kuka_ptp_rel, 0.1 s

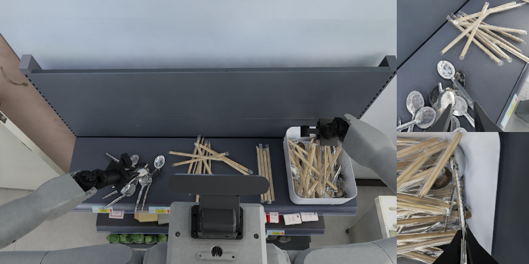R joints -65 -75 89 99 -3 -21 45, 566 -423 134, 33 8 -94, 94 -2 33, 6. L joints 44 93 -85 -124 56 6 13, 393 288 161, 44 -61 -66, -81 -58 0, 23. Camera -48 19 1330, 46 3 -89, 2 -100 -2

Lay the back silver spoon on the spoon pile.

R: GRIP(0.0)
L: GRIP(24.5)
